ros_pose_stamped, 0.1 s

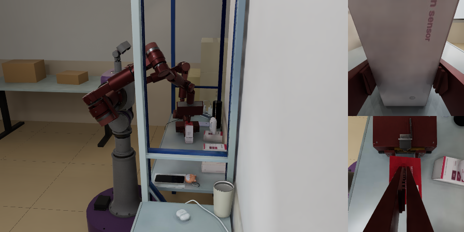R 424 76 149, -6 50 -86, 99 14 1, 0. L 424 86 45, 14 -99 -8, -99 -14 0, 47. Camera 516 -1775 854, -10 93 -34, 99 10 0
right_pose: {position: {x: 0.4236, y: 0.0758, z: 0.1489}, orientation: {x: -0.631, y: -0.731, z: -0.175, w: 0.192}}
right_gripper: {position: 0.0000}
left_pose: {position: {x: 0.4242, y: 0.0856, z: 0.0445}, orientation: {x: 0.557, y: -0.481, z: 0.511, w: 0.443}}
left_gripper: {position: 0.0472}

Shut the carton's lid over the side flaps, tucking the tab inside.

right_pose: {position: {x: 0.4233, y: 0.0758, z: 0.1467}, orientation: {x: -0.632, y: -0.730, z: -0.174, w: 0.193}}
left_pose: {position: {x: 0.4241, y: 0.0856, z: 0.0445}, orientation: {x: 0.557, y: -0.481, z: 0.511, w: 0.443}}
left_gripper: {position: 0.0442}
